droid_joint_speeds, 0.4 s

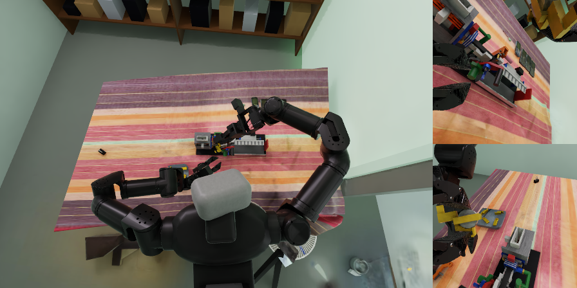R joints 74 -139 -65 -92 -162 53 -14, 378 -4 291, -18 67 -72, 19 -70 -69, 39. L joints -51 59 -98 -135 45 24 30, 322 -6 141, 54 -64 -55, -84 -49 -25, 22. Camera 66 0 1286, 30 0 -96, -5 -100 -2

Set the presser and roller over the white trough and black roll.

[0.00, 0.00, 0.00, 0.00, 0.00, 0.00, 0.00, 1.00, 0.04, 0.29, -0.03, 0.06, -0.17, -0.55, -0.41, 0.76]
